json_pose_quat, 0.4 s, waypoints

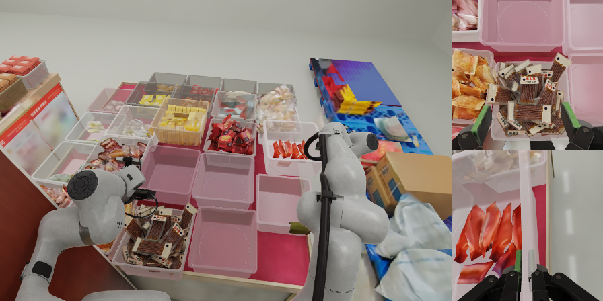R 795 -436 310, 60 26 -76, 5 -96 -28, 12. L 345 334 439, 48 0 -88, 2 -100 1, 90. Camera -101 3 1191, 68 3 -73, 8 -100 3
{"right": {"position": [0.795, -0.436, 0.310], "rotation": [0.143, -0.938, 0.019, -0.316], "gripper": 0.012}, "left": {"position": [0.345, 0.334, 0.439], "rotation": [0.004, 0.969, 0.014, 0.248], "gripper": 0.090}}

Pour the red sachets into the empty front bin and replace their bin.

{"right": {"position": [0.731, -0.433, 0.347], "rotation": [0.137, -0.938, 0.019, -0.318], "gripper": 0.000}}
